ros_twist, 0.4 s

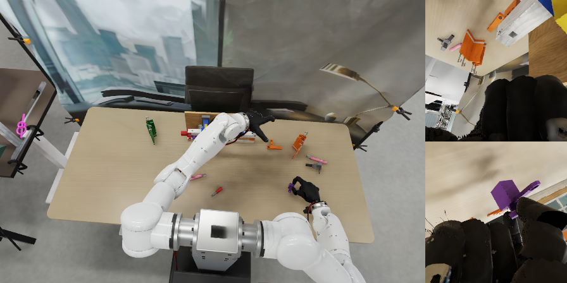R 342 -376 60, 33 80 -50, -93 38 0, 10, tips -15 -142 199, -12 -155 192, -21 -125 110, -6 -125 109, 8 -117 98. L 513 -187 273, -26 -56 -79, 93 -35 -6, 93, tips -69 79 201, -51 214 202, -19 123 108, -9 124 93, 8 116 92. Camera -135 20 1262, 50 2 -86, 7 -100 2

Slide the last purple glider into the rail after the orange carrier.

right_twist: {linear: {x: 0.012, y: 0.065, z: 0.065}, angular: {x: -0.87, y: 0.18, z: 0.15}}
right_gripper: {position: 0.000}
right_thumb: {thumb_x: 0.000, thumb_y: 0.000, thumb_z: 0.000}
right_index: {index_x: 0.000, index_y: 0.000, index_z: 0.000}
right_middle: {middle_x: 0.000, middle_y: 0.000, middle_z: 0.000}
right_ring: {ring_x: 0.000, ring_y: 0.000, ring_z: 0.000}
right_little: {little_x: 0.000, little_y: 0.000, little_z: 0.000}
left_twist: {linear: {x: 0.000, y: 0.000, z: 0.000}, angular: {x: 0.00, y: 0.00, z: 0.00}}
left_gripper: {position: 0.094}
left_thumb: {thumb_x: 0.000, thumb_y: 0.000, thumb_z: 0.000}
left_index: {index_x: 0.000, index_y: 0.000, index_z: 0.000}
left_middle: {middle_x: 0.000, middle_y: 0.000, middle_z: 0.000}
left_ring: {ring_x: 0.000, ring_y: 0.000, ring_z: 0.000}
left_little: {little_x: 0.000, little_y: 0.000, little_z: 0.000}
